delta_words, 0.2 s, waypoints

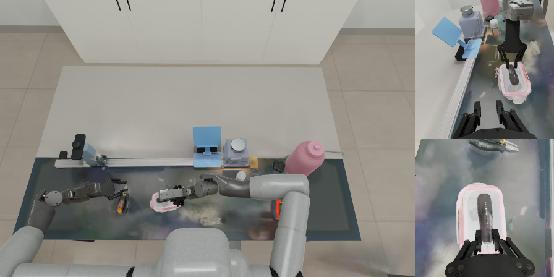R -155 1179 245, -62 79 3, -18 -17 97, 18. L -343 1069 268, 86 41 30, 24 18 -95, 26. Camera 1262, 1 91 42, 100 -1 0

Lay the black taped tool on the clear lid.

R down 2 near 1 tipaway 0 close 18 L up 1 away 1 tipright 1 open 1
